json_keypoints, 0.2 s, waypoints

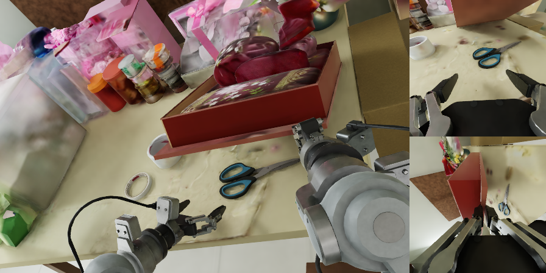R 531 -78 217, 81 41 -41, -48 6 -88, 9. L 536 199 39, 78 -25 -57, -31 -95 0, 100. Camera 91 -242 705, 63 46 -63, 12 -86 -50
{"right": {"points": [433.9, -127.2, 266.8, 538.4, -78.9, 229.8, 524.5, -77.1, 204.4]}, "left": {"points": [442.0, 229.5, 107.2, 517.3, 141.9, 38.9, 554.0, 256.3, 38.4]}}

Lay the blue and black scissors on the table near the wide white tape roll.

{"right": {"points": [433.9, -126.5, 267.5, 536.4, -78.8, 225.9, 526.8, -77.8, 208.3]}, "left": {"points": [449.4, 208.0, 104.5, 523.6, 120.0, 35.3, 561.4, 234.3, 35.3]}}
